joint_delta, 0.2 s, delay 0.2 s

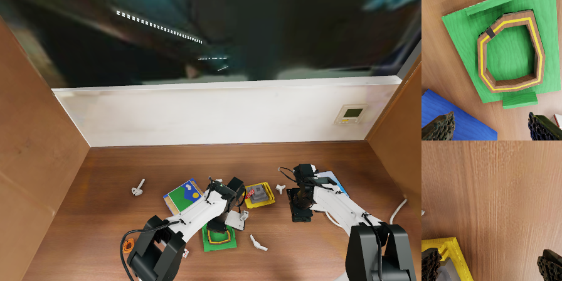R joints 1 94 63 -49 0 91, 319 -242 87, 17 0 -99, -99 0 -17, 74. L joints -39 101 74 -64 -8 64, 262 71 99, 9 11 -99, -98 21 -6, 54. Camera -49 68 882, 69 2 -72, 0 -100 -3

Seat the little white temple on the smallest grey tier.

L465381331501381537499
